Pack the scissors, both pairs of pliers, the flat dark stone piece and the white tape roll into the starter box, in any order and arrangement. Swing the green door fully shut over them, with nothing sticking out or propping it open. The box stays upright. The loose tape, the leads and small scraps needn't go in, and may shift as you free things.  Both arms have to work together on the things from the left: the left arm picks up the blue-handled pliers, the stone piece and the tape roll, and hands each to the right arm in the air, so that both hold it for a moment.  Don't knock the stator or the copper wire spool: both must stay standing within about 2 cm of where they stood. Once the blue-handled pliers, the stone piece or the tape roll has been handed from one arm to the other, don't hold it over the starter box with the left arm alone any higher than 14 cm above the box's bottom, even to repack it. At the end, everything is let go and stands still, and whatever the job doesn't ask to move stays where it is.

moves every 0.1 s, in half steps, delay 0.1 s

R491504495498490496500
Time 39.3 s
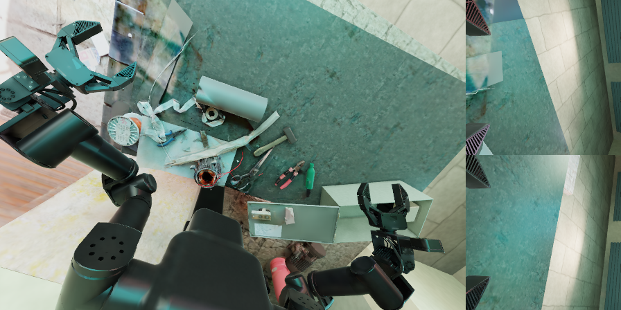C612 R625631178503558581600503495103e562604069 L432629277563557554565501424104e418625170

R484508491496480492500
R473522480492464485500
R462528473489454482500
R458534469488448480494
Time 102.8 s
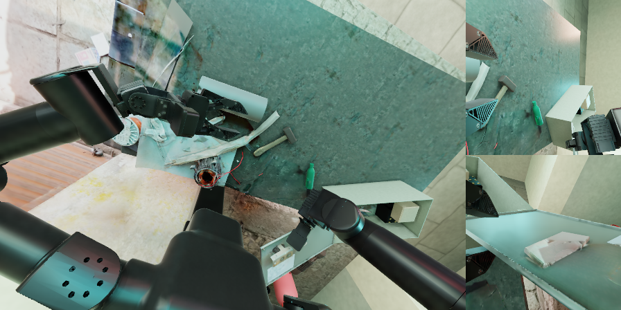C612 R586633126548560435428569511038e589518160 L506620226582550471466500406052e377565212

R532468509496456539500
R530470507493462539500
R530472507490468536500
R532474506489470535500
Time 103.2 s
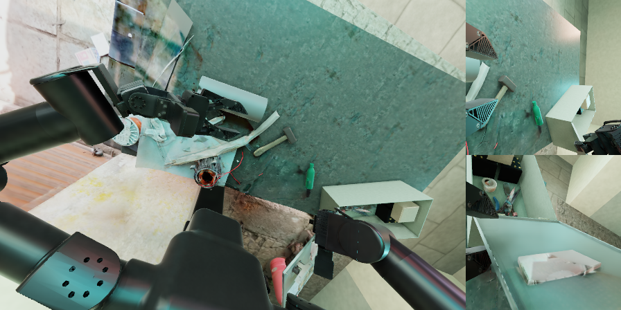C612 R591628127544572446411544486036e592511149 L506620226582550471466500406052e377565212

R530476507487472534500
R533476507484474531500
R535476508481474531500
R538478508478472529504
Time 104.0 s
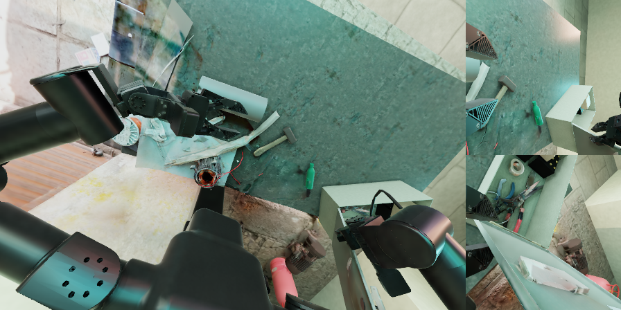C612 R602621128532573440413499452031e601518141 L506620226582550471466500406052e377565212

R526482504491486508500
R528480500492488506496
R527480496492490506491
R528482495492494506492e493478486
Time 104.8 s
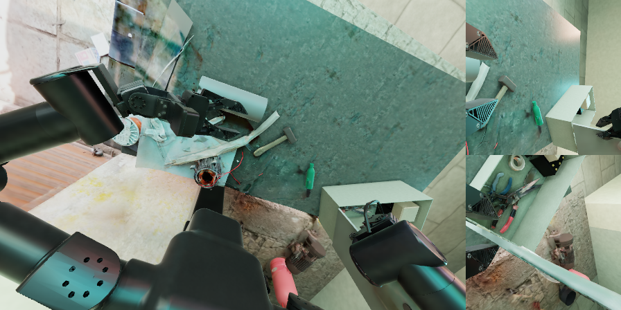C612 R611617128527570433417481447033e596511140 L506620226582550471466500406052e377565212

R564484489473518511495e455480562
R590490495459510508500
R600504496449502507500
R593518495447484516504
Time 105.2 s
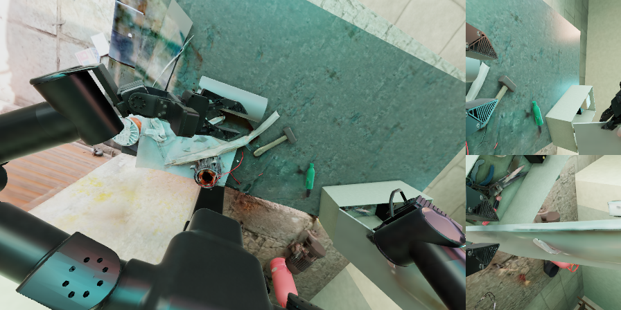C612 R625615128516556418416464459029e590511151 L506620226582550471466500406052e377565212

R580520489448474524500
R573524491456468533505
R569526493462466536500
R565530497466466540500e499554526
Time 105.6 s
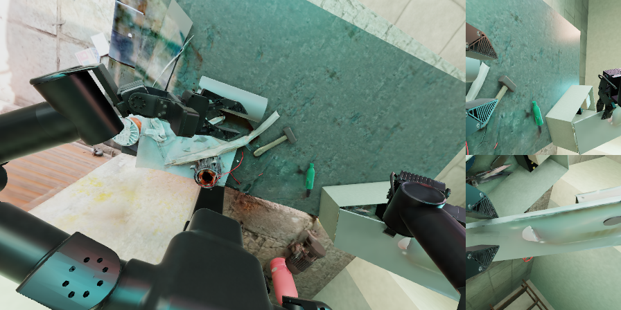C612 R641621129526532409437435459035e590527164 L506620226582550471466500406052e377565212

R558536499469468542500e500554521
R556536502474470541500
R550538503476472537500
R540534505480476533500
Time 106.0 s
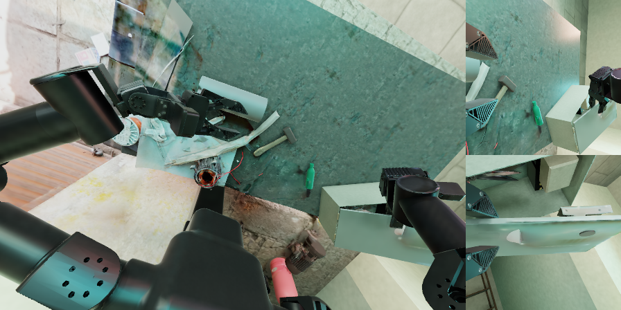C612 R652630130538526411472412462036e591537167 L506620226582550471466500406052e377565212

R533530504484480528500e495544512
R527524505488484521495e490538515
R526514506486484517495
R522510508489488509495
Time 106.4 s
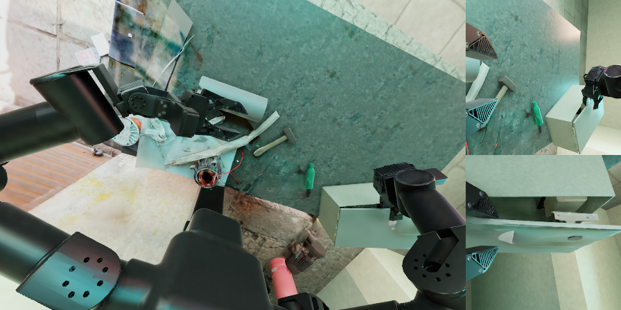C612 R656639131544527414497405468036e592545168 L506620226582550471466500406052e377565212

R518506510493494502506
R515502516
R514502520e487520512
R509502523e486518514
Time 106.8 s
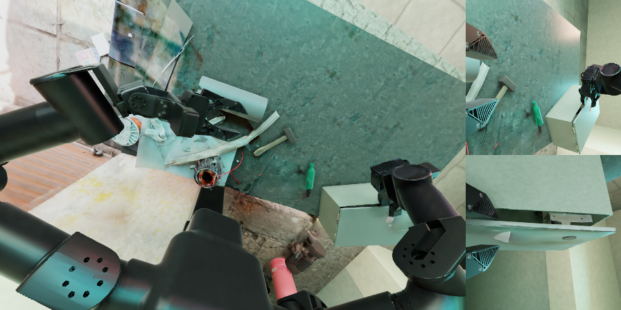C612 R657642133545526415502404472033e591551168 L506620226582550471466500406052e377565212

R508502528
R504500529
R503500531
R501492543
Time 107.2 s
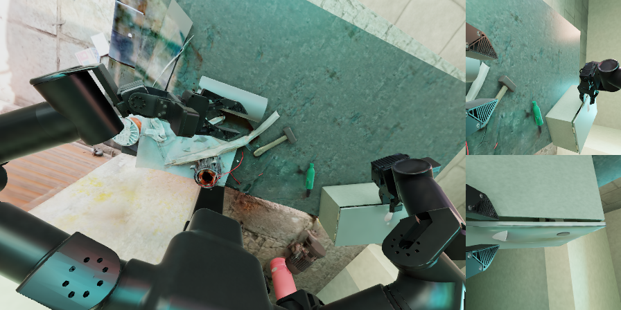C612 R658642138547525415501404472032e590554170 L506620226582550471466500406052e377565212

R496490551
R496472567
R495456571
R497458563
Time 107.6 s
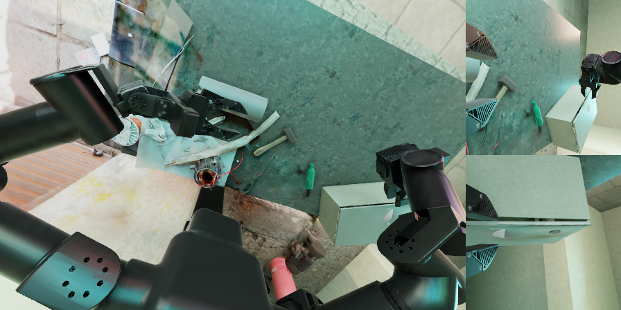C612 R657638147546524415501404473032e588555171 L506620226582550471466500406052e377565212

R498466548
R499482523
R499494510e491494508
Re492498506
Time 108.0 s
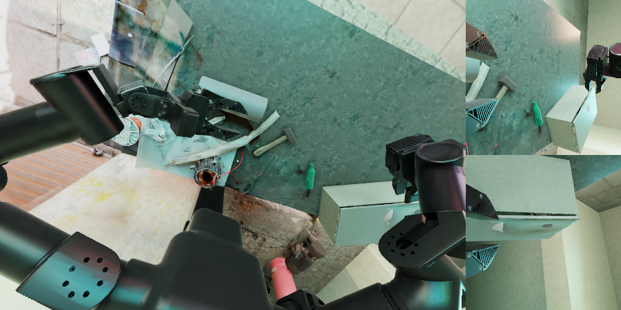C612 R656632154547525415501404472032e587553172 L506620226582550471466500406052e377565212

R503498503
hold
hold
hold
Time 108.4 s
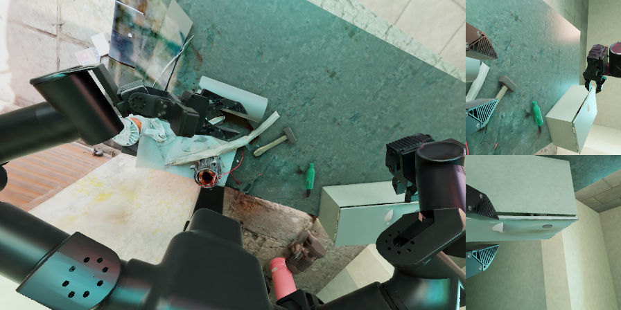C612 R656632155547525415501404472032e587553173 L506620226582550471466500406052e377565212

hold
hold
hold
hold
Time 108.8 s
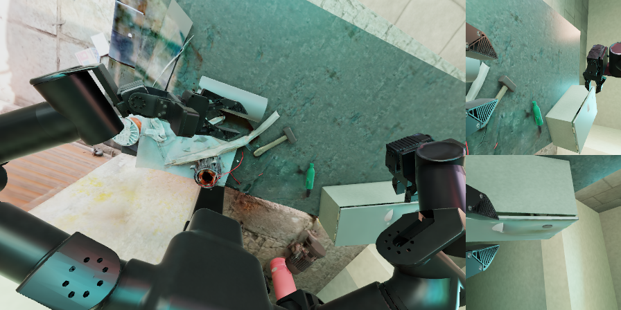C612 R656632155547525415501404472032e587553173 L506620226582550471466500406052e377565212

hold
hold
hold
hold
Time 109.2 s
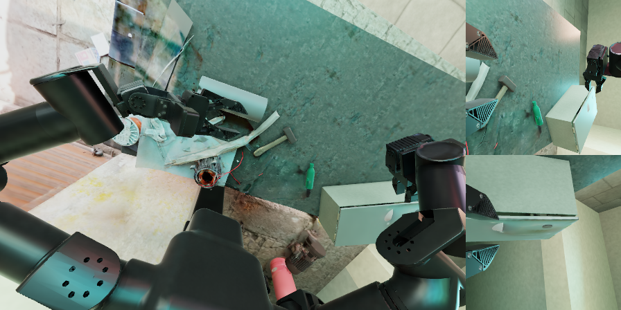C612 R656632155547525415501404472032e587553173 L506620226582550471466500406052e377565212

hold
hold
hold
